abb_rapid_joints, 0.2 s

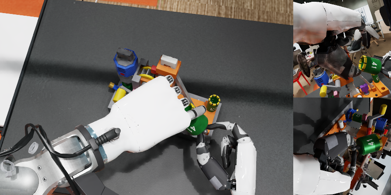R joints -12 -45 56 14 11 -36 -55, 314 -102 156, 63 78 -6, 74 -58 34, 10, tips 10 90 180, 0 116 179, -11 82 116, -28 85 117, -46 87 119. L joints -66 56 -72 -42 34 36 -15, 298 -56 220, 38 -36 -85, -44 74 -51, 59, tips 6 -65 187, -4 -142 183, -16 -84 118, -33 -83 117, -51 -87 118. Camera 93 -33 765, 40 6 -91, 14 -99 0
T_ROB_R: MoveAbsJ [-11.6,-45.2,55.8,13.9,10.9,-36.0,-55.0], vmax, fine, tool0;
T_ROB_R: g_MoveTo 9.6;
T_ROB_R: Set_thumb [10.4,90.1,180.5];
T_ROB_R: Set_index [-0.1,115.8,179.1];
T_ROB_R: Set_middle [-10.7,82.2,116.2];
T_ROB_R: Set_ring [-28.1,84.6,116.9];
T_ROB_R: Set_little [-46.0,86.9,118.8];
T_ROB_L: MoveAbsJ [-65.8,55.7,-72.1,-41.8,33.5,36.5,-14.7], vmax, fine, tool0;
T_ROB_L: g_MoveTo 59.2;
T_ROB_L: Set_thumb [5.9,-65.3,187.1];
T_ROB_L: Set_index [-3.7,-142.2,182.5];
T_ROB_L: Set_middle [-15.7,-83.5,118.1];
T_ROB_L: Set_ring [-33.0,-83.1,116.6];
T_ROB_L: Set_little [-50.8,-86.7,117.7];

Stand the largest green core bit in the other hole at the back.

T_ROB_R: MoveAbsJ [-8.6,-41.8,56.8,14.1,11.1,-39.8,-56.5], vmax, fine, tool0;
T_ROB_R: g_MoveTo 0.0;
T_ROB_R: Set_thumb [10.4,89.9,180.6];
T_ROB_R: Set_index [-0.1,115.9,179.1];
T_ROB_L: g_MoveTo 62.5;
T_ROB_L: Set_thumb [5.9,-65.8,187.0];
T_ROB_L: Set_index [-3.7,-142.1,182.5];
T_ROB_L: Set_middle [-15.6,-83.6,117.9];
